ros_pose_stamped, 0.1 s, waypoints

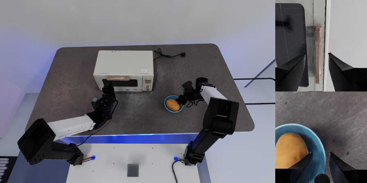R 346 -287 51, 28 48 -83, 62 -75 -23, 25. L 357 122 191, 99 -3 -11, 11 -1 99, 35. Camera -108 -38 865, 54 1 -84, 0 -100 -2
right_pose: {position: {x: 0.3458, y: -0.2869, z: 0.0506}, orientation: {x: -0.910, y: -0.294, z: -0.217, w: 0.196}}
right_gripper: {position: 0.0251}
left_pose: {position: {x: 0.3570, y: 0.1221, z: 0.1912}, orientation: {x: 0.539, y: 0.517, z: 0.465, w: 0.477}}
left_gripper: {position: 0.0354}

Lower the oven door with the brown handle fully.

right_pose: {position: {x: 0.3436, y: -0.2856, z: 0.0501}, orientation: {x: -0.911, y: -0.292, z: -0.212, w: 0.199}}
right_gripper: {position: 0.0261}
left_pose: {position: {x: 0.3571, y: 0.1230, z: 0.1914}, orientation: {x: 0.539, y: 0.516, z: 0.465, w: 0.476}}
left_gripper: {position: 0.0337}
